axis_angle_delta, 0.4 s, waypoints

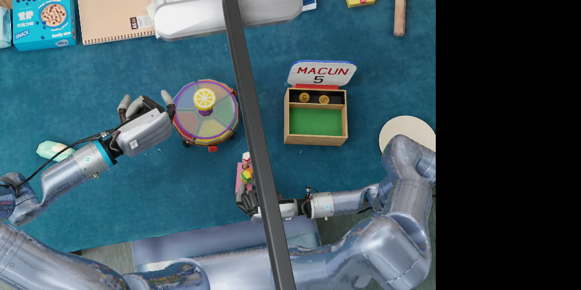R 225 -59 94, 84 40 -38, -44 90 -3, 9, tips -8 106 109, -23 113 142, -29 85 92, -45 83 82, -60 78 70. L 375 130 334, 86 -1 -51, -1 -100 1, 61, tips -1 84 127, 14 134 146, 19 66 66, 34 65 59, 50 71 53. Camera -5 43 1221, 28 -4 -96, -15 -99 0

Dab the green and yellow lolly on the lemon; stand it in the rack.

right position: -0.2 0.2 -0.1; rotation: 0.88 -0.01 0.47 0.5; gripper: 0.0; thumb: 0.0 0.0 0.0; index: 0.0 0.0 0.0; middle: 0.0 0.0 0.0
left position: 0.0 0.0 0.0; gripper: 6.5; thumb: 0.0 0.1 -0.1; index: 0.0 0.0 0.0
